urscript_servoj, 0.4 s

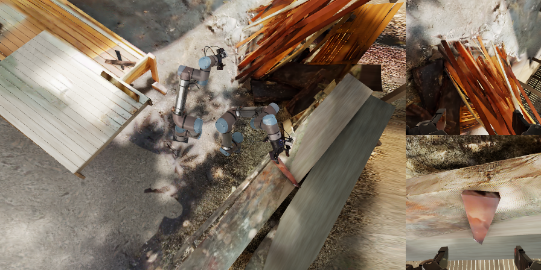R joints -214 -72 -52 -92 79 8, -354 -478 488, -61 -55 -57, 68 -73 -2, 88. L joints -96 -77 -50 -90 68 73, 369 6 497, 70 -46 -55, 68 21 70, 87. Camera -804 84 1822, 37 -1 -93, 16 -98 8
servoj([-3.7310, -1.2594, -0.9106, -1.6038, 1.3787, 0.1334]) # right
rq_move(0) # right
servoj([-1.6797, -1.3451, -0.8645, -1.5659, 1.1898, 1.2768]) # left
rq_move(2) # left

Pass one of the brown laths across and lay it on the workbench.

servoj([-3.7291, -1.2656, -0.8907, -1.6070, 1.3771, 0.1337]) # right
rq_move(0) # left
